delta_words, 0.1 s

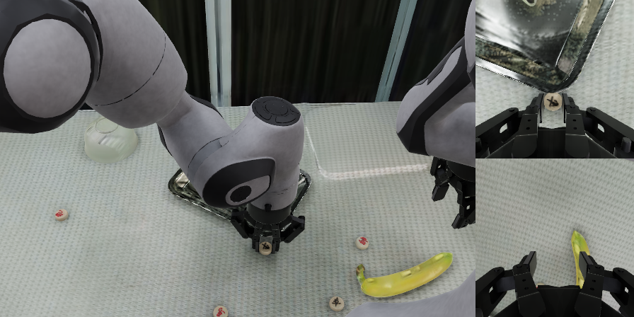R 368 698 539, 0 100 0, 30 0 -95, 54. L 53 795 529, 0 100 0, 99 0 -13, 22. Camera 816, 0 73 68, 100 0 0

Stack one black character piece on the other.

R right 0 tipaway 0 open 1 L right 0 close 17
